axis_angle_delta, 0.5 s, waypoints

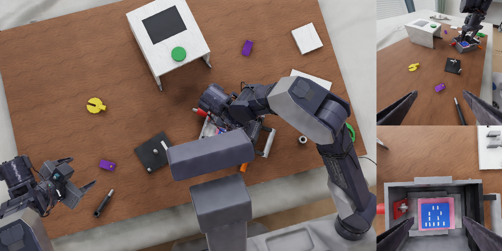R 279 -131 85, -1 -2 -100, -61 -79 2, 81. L 266 274 190, 27 -55 -79, -85 -52 7, 77. Camera 136 39 1342, 15 -4 -99, -28 -96 0

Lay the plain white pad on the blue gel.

right position: 4.0 -4.7 5.0; rotation: -0.21 -0.26 -0.94 11.8; gripper: 9.4
left position: 0.0 0.0 0.0; gripper: 7.8
